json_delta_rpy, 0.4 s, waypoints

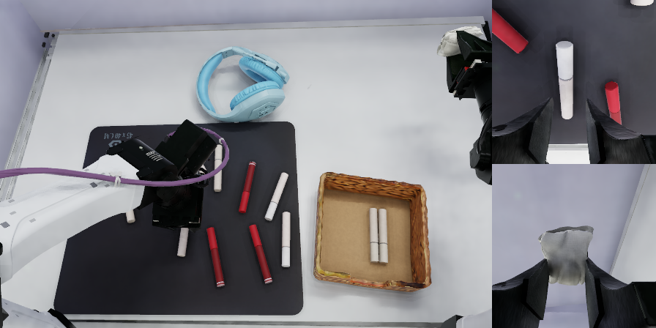R 502 -363 216, 100 -7 -7, -7 1 -100, 37. L 230 136 39, 18 0 -98, -4 -100 0, 34. Camera 10 -17 737, 44 5 -89, 2 -100 -4

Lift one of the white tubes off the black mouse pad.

{"right": {"position": {"x": 0.0, "y": 0.0, "z": 0.1}, "grip": 0.00}, "left": {"position": {"x": -0.6, "y": 4.4, "z": -17.7}, "rotation": {"roll": 0.1, "pitch": -0.5, "yaw": 0.3}, "grip": 0.36}}
